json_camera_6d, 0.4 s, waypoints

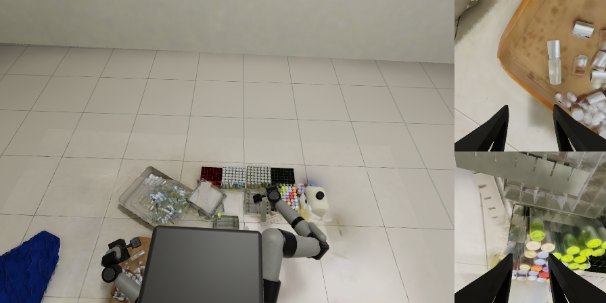R 267 276 1448, 25 52 82, -16 -81 56, 35. L -509 494 1288, 0 30 95, 44 86 -27, 45. Camera 1471, 2 -57 -82
{"right": {"position": [0.267, 0.276, 1.448], "rotation": [-0.955, 0.272, 0.114, -0.164, -0.812, 0.561], "gripper": 0.035}, "left": {"position": [-0.509, 0.494, 1.288], "rotation": [0.900, -0.416, 0.131, 0.436, 0.857, -0.273], "gripper": 0.045}}

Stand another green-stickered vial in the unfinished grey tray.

{"right": {"position": [0.274, 0.281, 1.469], "rotation": [-0.957, 0.267, 0.116, -0.160, -0.815, 0.556], "gripper": 0.036}, "left": {"position": [-0.510, 0.494, 1.288], "rotation": [0.900, -0.416, 0.131, 0.436, 0.857, -0.273], "gripper": 0.044}}
